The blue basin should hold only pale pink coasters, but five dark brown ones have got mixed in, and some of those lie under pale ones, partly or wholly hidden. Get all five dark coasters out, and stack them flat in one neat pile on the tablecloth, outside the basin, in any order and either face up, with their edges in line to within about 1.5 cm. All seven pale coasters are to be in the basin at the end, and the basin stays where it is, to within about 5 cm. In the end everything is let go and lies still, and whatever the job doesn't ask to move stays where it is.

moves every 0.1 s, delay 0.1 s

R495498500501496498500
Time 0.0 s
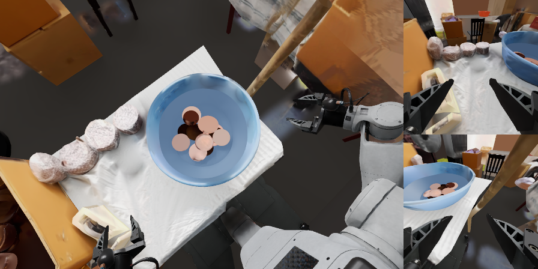C575 R581668317428558538546499589082e624650217 L433669222468559574591499541082e520656137

R489496500502492496500
R479491500505484492500e530482522
R470487501507478489500e540474534
R467490499507475486500
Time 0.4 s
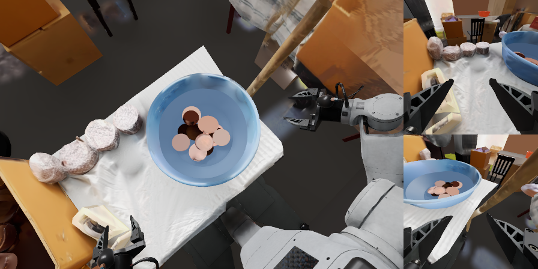C575 R574665318428562530531491595082e631646223 L433669222468559574591499541082e520656137

R466490499508474487500
R466490500508474487500e524466555
R466491501508475487500e522458559
R467496499507475486500
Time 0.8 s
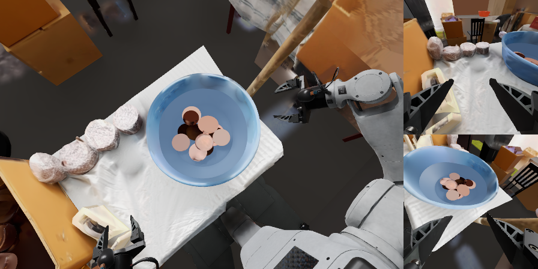C575 R560661318433574511491477597082e641634245 L433669222468559574591499541082e520656137

R467496500507475487500
R466496502507475487500
R466498503508475487500e488427564
R467500503508475486500e477397562
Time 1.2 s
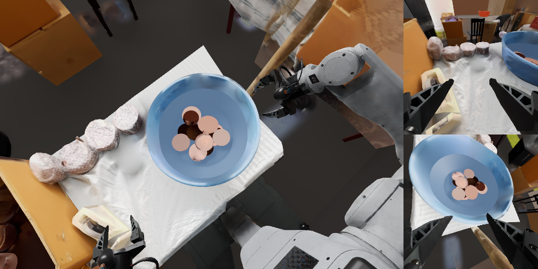C575 R545659318447585497452472583082e640613270 L433669222468559574591499541082e520656137

R470504502508475485500
R469508501508475485500
R469507502507476485500e423420530
R468506502508475485500e419439521
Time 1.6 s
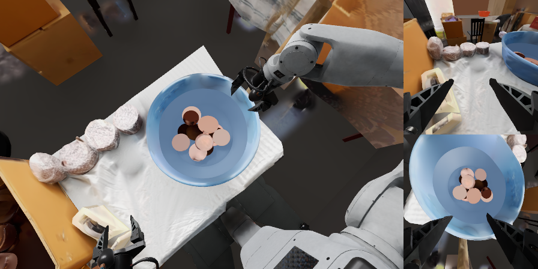C575 R530659318466594491420476555082e622577291 L433669222468559574591499541082e520656137

R471506507509475485500
R468509503507475487500
R468510503508476487500
R467515502507477489500
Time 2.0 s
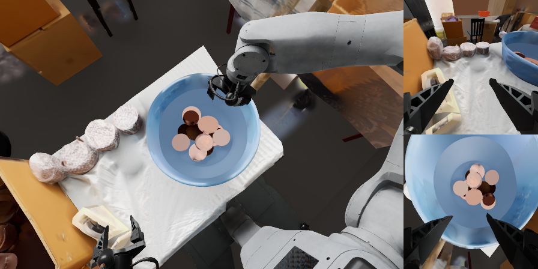C575 R517662320489599494402490519082e591561297 L433669222468559574591499541082e520656137

R463518502506477491500
R460529503503481495500
R455537502501484499500
R464540502500488499500
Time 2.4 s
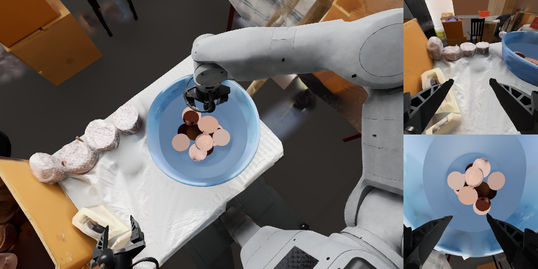C575 R501671321500600500401500487082e567566297 L433669222468559574591499541082e520656137

R470537501500489500500
R480526502500493500500
R488516500500496500500
R494506501
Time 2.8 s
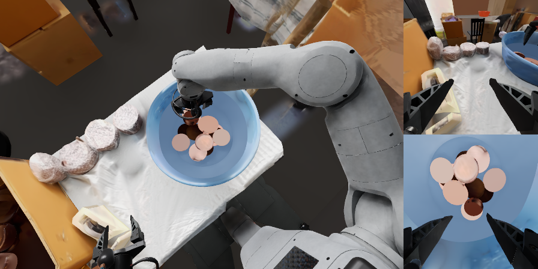C575 R490684321500600500404500474082e554577296 L433669222468559574591499541082e520656137

R498502500
hold
hold
hold
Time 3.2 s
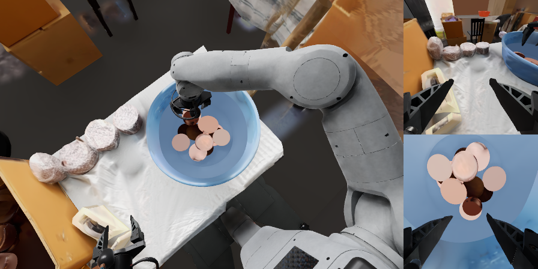C575 R490685321500600500404500473082e552579295 L433669222468559574591499541082e520656137

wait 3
R498509500
R496518501499500501500
R496531501
R496539503500501501500
R499533500
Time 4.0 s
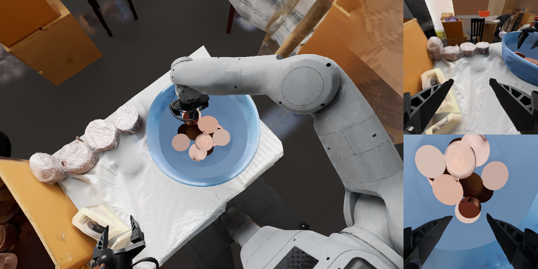C575 R487693322498600500404498473082e550584295 L433669222468559574591499541082e520656137

R502521500e488509493
R500509502e490501494
R502502504
R501499503
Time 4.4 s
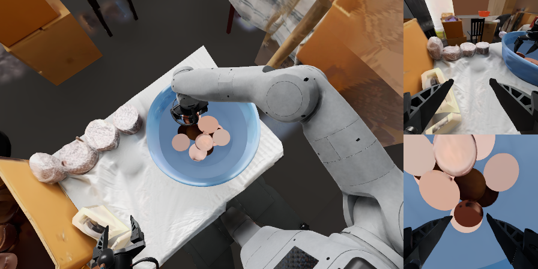C575 R487701322498600500404498473082e546589293 L433669222468559574591499541082e520656137

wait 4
R500502500
R500503500
R500504500
R500504500
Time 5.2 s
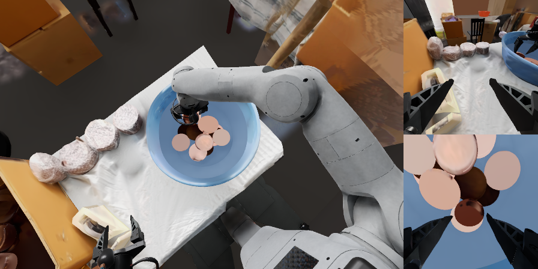C575 R487702322498600500404498473082e545589293 L433669222468559574591499541082e520656137

R500505500e492498494
R500505500e490498493
R502503503
R501503503
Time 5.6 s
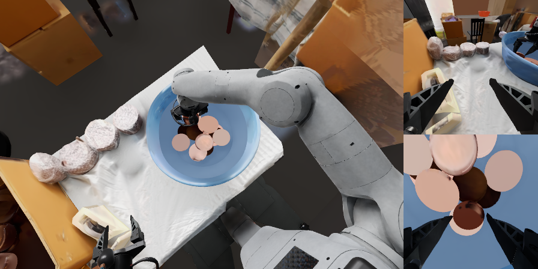C575 R487704322498600499404498473082e543589291 L433669222468559574591499541082e520656137

R499503501
R500504500
R500503500e493499495
R500502500e493498495
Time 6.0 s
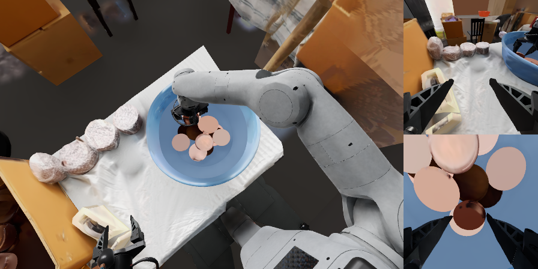C575 R487705322498600499404498473082e543590291 L433669222468559574591499541082e520656137

R501500503
R500499502
hold
hold
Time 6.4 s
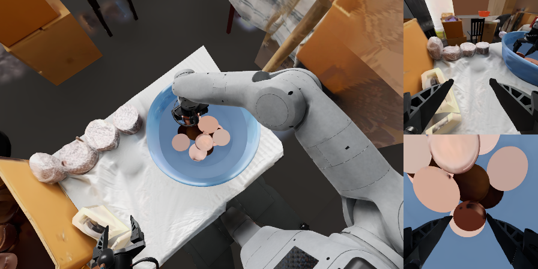C575 R487705322498600500404498473082e541589290 L433669222468559574591499541082e520656137

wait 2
R499500500500500500476
R499500500500500500476
R500501499500500500488
R501501499500500500488
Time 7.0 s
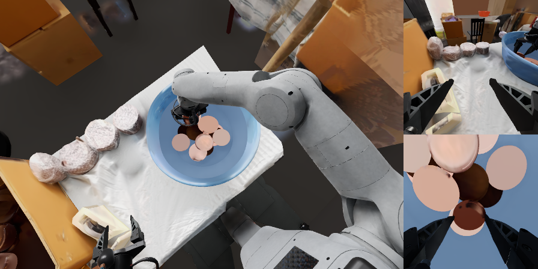C575 R487705322498600500404498473071e541589290 L433669222468559574591499541082e520656137

R500500499500500500488
R500500500
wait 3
R500492500
R500483499
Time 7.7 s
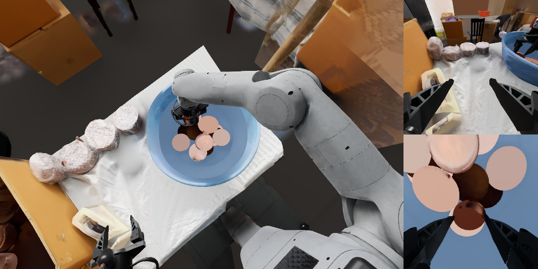C575 R487705322498600500404498473071e542588290 L433669222468559574591499541082e520656137

R497463493500504500490
R496448486500507500490
R493438480500509500490
R493437475500511500490
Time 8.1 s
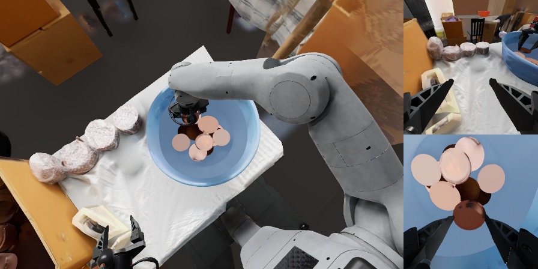C575 R487689317499600499402499481071e544576289 L433669222468559574591499541082e520656137

R491441466501512500490
R491445461501513500490
R490458450500510500490
R489469444501509500490
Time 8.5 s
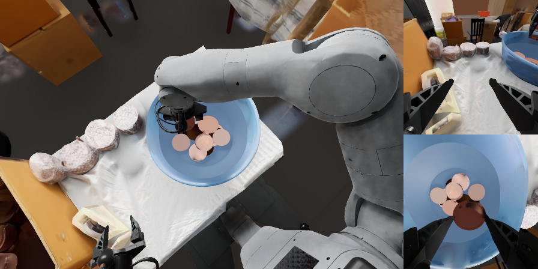C575 R484666303500600500400500501071e548558284 L433669222468559574591499541082e520656137

R489484436500508499490
R488492434500507500490e493492488
R488498434500506500490e490498490
R487499432499506500490
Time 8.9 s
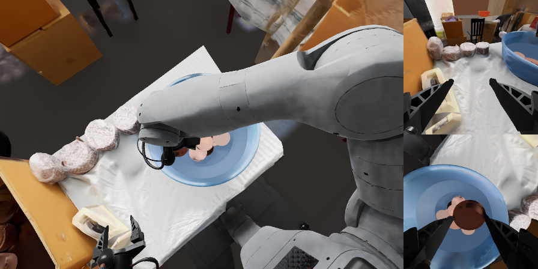C575 R479660277500600501401500515071e545551276 L433669222468559574591499541082e520656137

R488501433500507500490
R488501434500507501490
R489515438500507500490
R490528442500508500490
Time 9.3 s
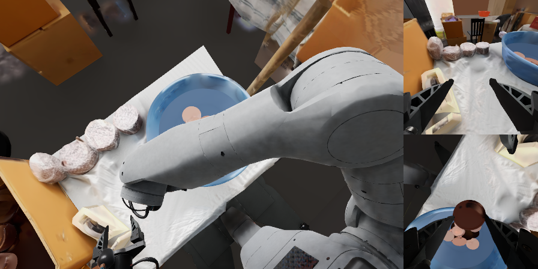C575 R474661250500600500404500527071e538553270 L433669222468559574591499541082e520656137

R494547461500507500490e473541500
R497559478500505500490e476551508
R501565488498504499490
R502565494499504499490
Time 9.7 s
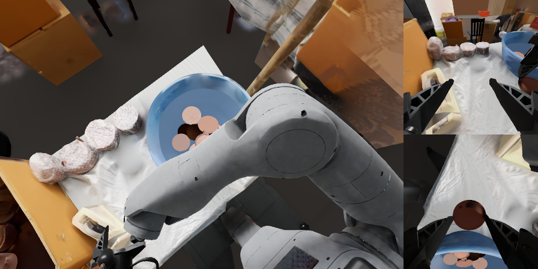C575 R471681236499600501407499536071e527568268 L433669222468559574591499541082e520656137

R501556501500504499490
R503547499500503499490
R500530501
R501519499
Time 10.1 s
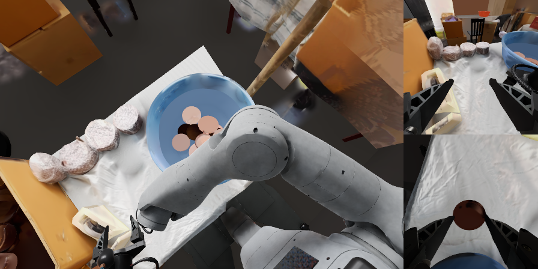C575 R471702235500600500409500541071e522583267 L433669222468559574591499541082e520656137

R499508501
R500502500e498498496
Re498496496
R499500502
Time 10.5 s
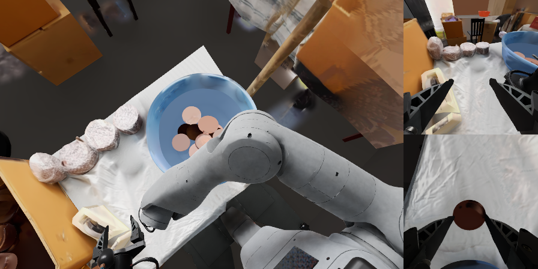C575 R472706235500600500409500541071e522586266 L433669222468559574591499541082e520656137

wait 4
R500501500
R500503500
R500504500
R500504500
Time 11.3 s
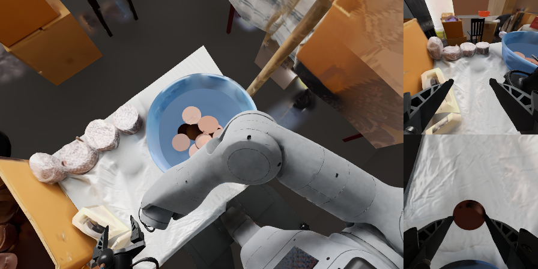C575 R471706235500600501409500541071e521586266 L433669222468559574591499541082e520656137

R500504500
R500504499
R500504499e497499494
R500505500e497499494
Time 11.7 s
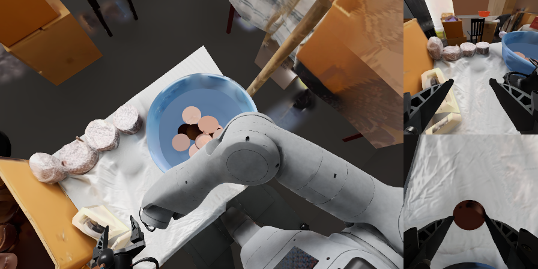C575 R471708235500600500409500541071e521587265 L433669222468559574591499541082e520656137

R499504502
R499504502
R500500500
R500500500
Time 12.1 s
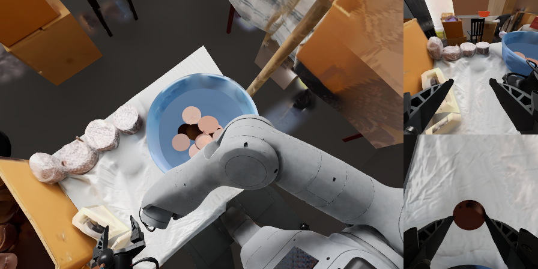C575 R471708235500600500409500541071e520587264 L433669222468559574591499541082e520656137

R500499500
hold
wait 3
R501500499500500500514
R500500500500500500512
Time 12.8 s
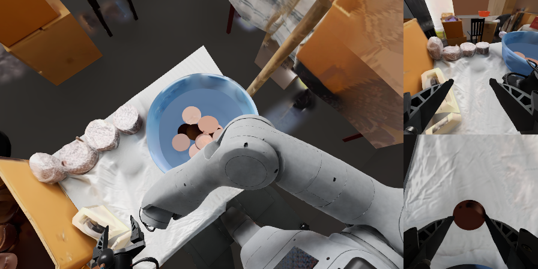C575 R471708235500600501409499541072e520586264 L433669222468559574591499541082e520656137

R500500500500500500509
hold
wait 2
R500492500
R500484500
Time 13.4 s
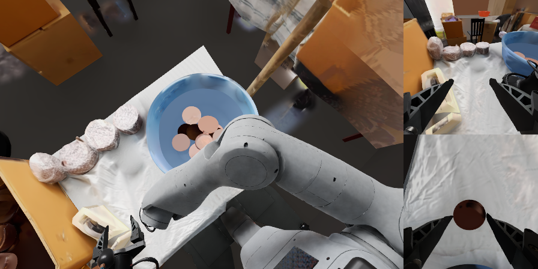C575 R471708235500600501409500541081e521585264 L433669222468559574591499541082e520656137

R500465502499504500500
R501450503499509500500
R499440506500512500500
R501437505500512500500
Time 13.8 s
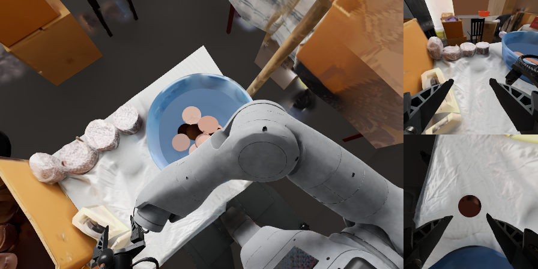C575 R472692236501600500413501549081e525575267 L433669222468559574591499541082e520656137

R503437513500515501500
R506439520500517501500
R510454533500524501500e530464510
R514469542500530501500e530470510
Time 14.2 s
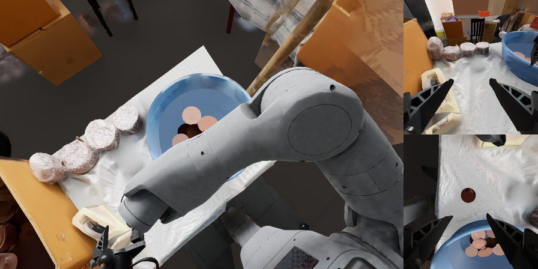C575 R474668243501600499429501570081e535561273 L433669222468559574591499541082e520656137

R520486557502533499500
R522497560501533499500
R524510560501530499500
R523517560501528500500e513490502
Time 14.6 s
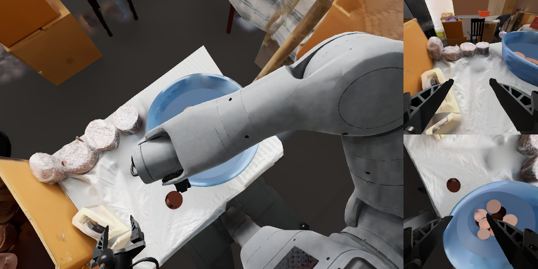C575 R482662265500600499469501595081e546554279 L433669222468559574591499541082e520656137

R523526556500522500500e506497502
R523530558502516499500
R521536551500514499500
R519538546500514499500
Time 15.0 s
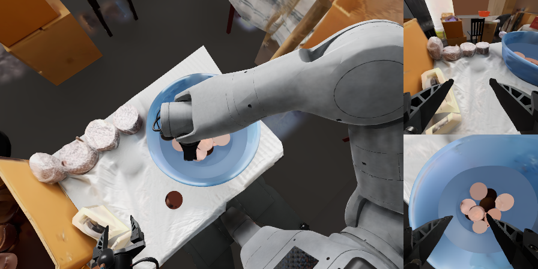C575 R490673288500600500498500600081e550555283 L433669222468559574591499541082e520656137

R516533538500512499500e497519510
R513527531500509500500e496515506
R509518521500506500500
R507512513500504499500
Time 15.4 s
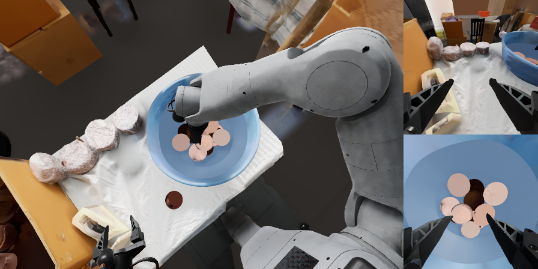C575 R496685302500600500513500599081e550562288 L433669222468559574591499541082e520656137

R502506506
R501502502
hold
hold
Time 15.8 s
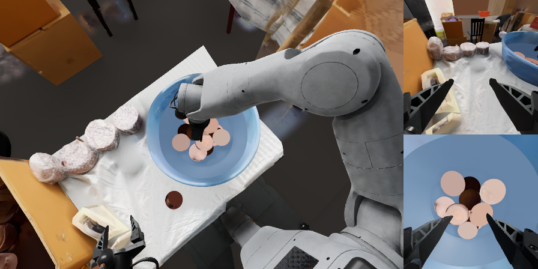C575 R497687305501600500516500599081e549565289 L433669222468559574591499541082e520656137

R496509501499500500500
R491516503498500501500
R488529503497500500500
R486537504497500500500
R493532500
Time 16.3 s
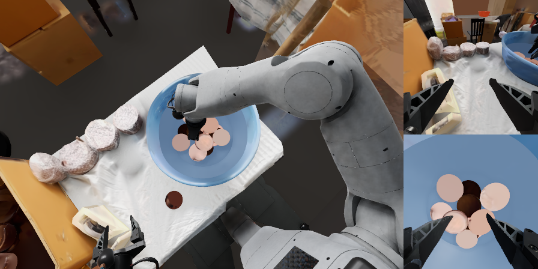C575 R493695306500600497516503599081e546571289 L433669222468559574591499541082e520656137

R498521499e488514495
R499509500e492504495
R501503502
hold
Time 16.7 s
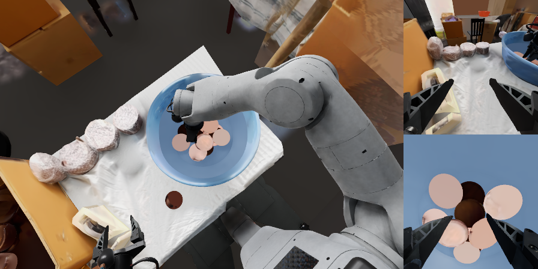C575 R491702306500600496516504599081e542578288 L433669222468559574591499541082e520656137

hold
hold
R501502500
R501503500
R500504500
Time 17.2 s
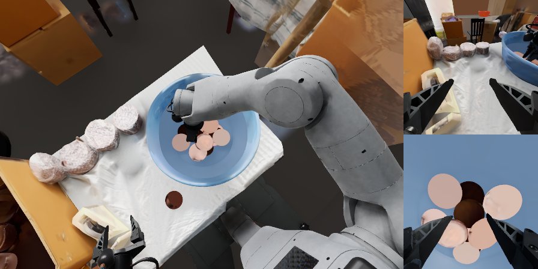C575 R491703306500600496516504599081e541578288 L433669222468559574591499541082e520656137

R499504500
R499504500e493500494
R499504499e492499493
R500503501
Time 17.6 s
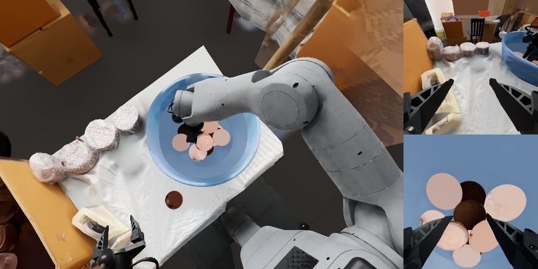C575 R491705306500600496516504599081e540579288 L433669222468559574591499541082e520656137

R500503501
R500504499
R499505499
R499503500
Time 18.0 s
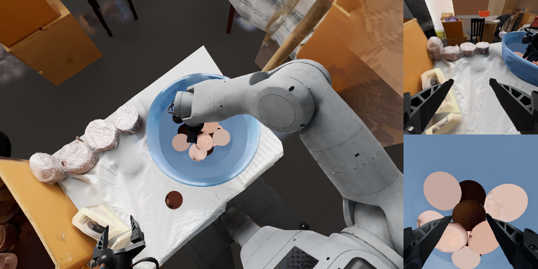C575 R491706306500600496516504599081e539580287 L433669222468559574591499541082e520656137

R500500500
hold
hold
hold
R500501500500500500477
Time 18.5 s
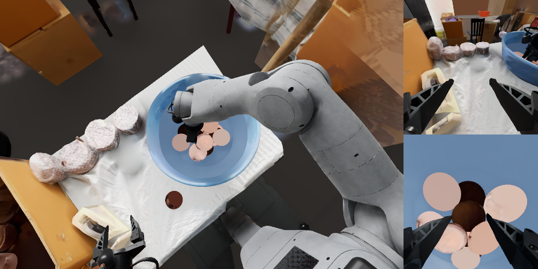C575 R491706306500600496516504599081e539580287 L433669222468559574591499541082e520656137

R500500500500500500477
R500500500500500500488
R500500500500500500488
R500500500500500500488
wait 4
R499492499
R499484499
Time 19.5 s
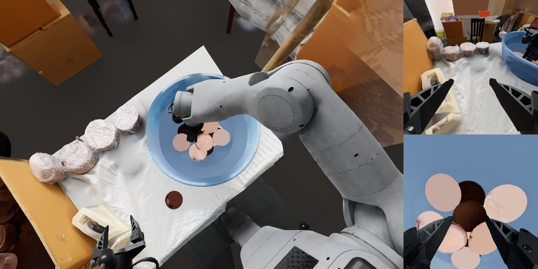C575 R491706306500600496516504599071e539579287 L433669222468559574591499541082e520656137

R496466492501494500490
R494452483501488500490
R489444473501483501490
R489444468501481501490
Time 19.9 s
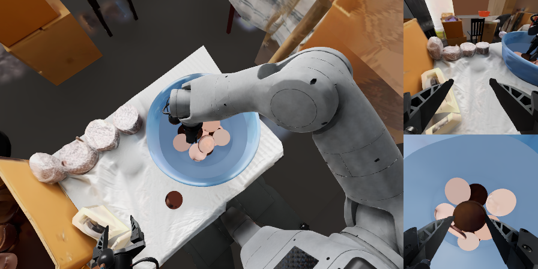C575 R490691301501600497504503600071e541567283 L433669222468559574591499541082e520656137

R488446463502479501490
R488447462502478501490
R486456454501477501490
R484463449502476501490
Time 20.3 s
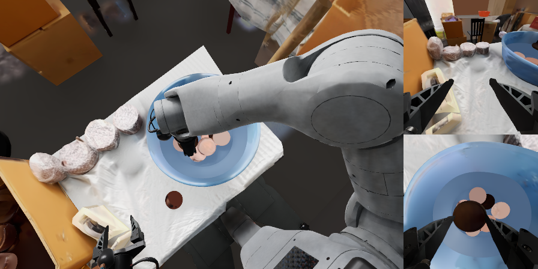C575 R485670286500600499473501596071e543551274 L433669222468559574591499541082e520656137

R483477442501476500490
R481486440500477500490
R482496437500476500490
R482500437500476501490
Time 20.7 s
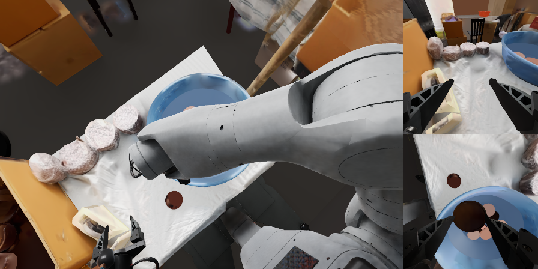C575 R479661262500600500441500581071e540546263 L433669222468559574591499541082e520656137

R484515441499476500490e478517490
R483527446500476499490e473530496
R490546459498483497490
R494557473498489496490
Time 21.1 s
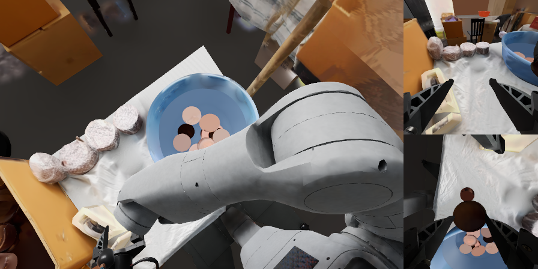C575 R472669240501600501418501557071e530554258 L433669222468559574591499541082e520656137

R498561490499492495490e475556508
R499561494499492496490e481560513
R501554493497495497490
R502545493498496497490
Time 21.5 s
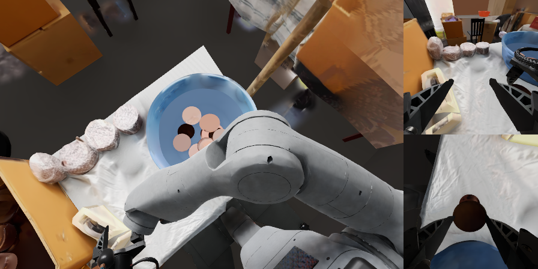C575 R471694235507600500411506545071e521573259 L433669222468559574591499541082e520656137

R500529498500497498490
R499517499e498521502
R498507500e500512506
R499502497
